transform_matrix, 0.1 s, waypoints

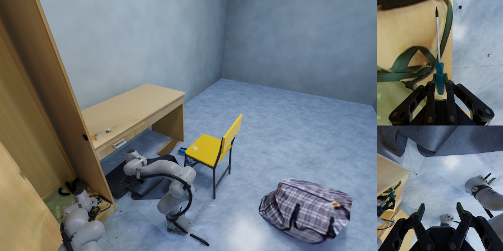R 325 -294 328, -9 18 -98, -91 -42 1, 90. L 601 -18 117, -1 -1 -100, -98 17 1, 28. Camera -469 442 1590, 33 -77 -55, -92 -39 0
right matrix: 0.410 -0.907 -0.091 0.325 -0.889 -0.420 0.184 -0.294 -0.205 0.005 -0.979 0.328; gripper: 0.090
left matrix: -0.174 -0.985 -0.008 0.601 -0.985 0.174 -0.006 -0.018 0.007 0.007 -1.000 0.117; gripper: 0.028

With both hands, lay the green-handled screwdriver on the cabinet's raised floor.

right matrix: 0.411 -0.907 -0.090 0.325 -0.887 -0.420 0.189 -0.294 -0.210 0.002 -0.978 0.328
left matrix: -0.160 -0.987 -0.003 0.602 -0.987 0.160 -0.009 -0.018 0.009 0.002 -1.000 0.119; gripper: 0.052
